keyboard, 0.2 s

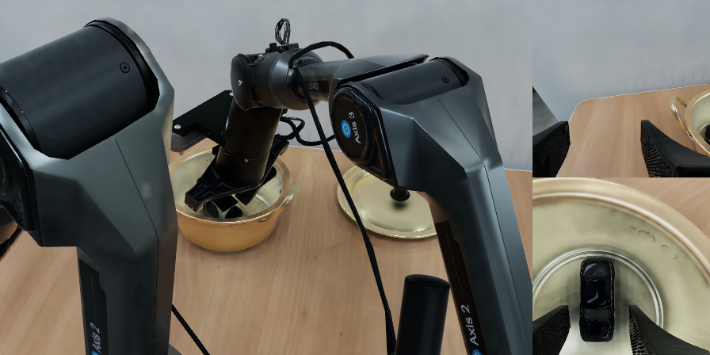R -50 567 668, -22 95 20, 67 0 74, 49. L -229 431 613, 3 31 95, 97 20 -10, 60. Camera 590, 0 62 79, 100 0 0

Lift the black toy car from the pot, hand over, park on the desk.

R> f1 x40
